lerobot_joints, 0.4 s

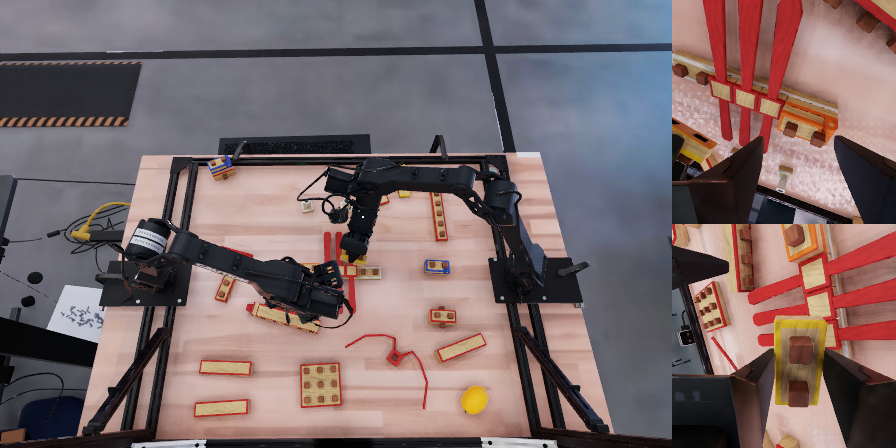R joints -19 125 101 -66 -39 -2, 39 -30 103, -58 22 -78, 75 -22 -62, 31. L joints -15 112 89 -64 -26 60, -21 78 107, 43 -15 -89, -21 94 -26, 50. Camera -301 15 1024, 42 0 -91, -1 -100 0
{"right_j1.pos": -19.4, "right_j2.pos": 124.6, "right_j3.pos": 101.2, "right_j4.pos": -65.6, "right_j5.pos": -38.7, "right_j6.pos": -2.1, "right_grip.pos": 39, "left_j1.pos": -14.6, "left_j2.pos": 112.4, "left_j3.pos": 88.7, "left_j4.pos": -63.7, "left_j5.pos": -26.3, "left_j6.pos": 60.0, "left_grip.pos": 63}

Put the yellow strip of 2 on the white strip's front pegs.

{"right_j1.pos": -17.0, "right_j2.pos": 123.1, "right_j3.pos": 100.2, "right_j4.pos": -65.8, "right_j5.pos": -32.1, "right_j6.pos": -3.0, "right_grip.pos": 0, "left_j1.pos": -14.2, "left_j2.pos": 106.7, "left_j3.pos": 81.5, "left_j4.pos": -60.2, "left_j5.pos": -21.4, "left_j6.pos": 53.1, "left_grip.pos": 63}
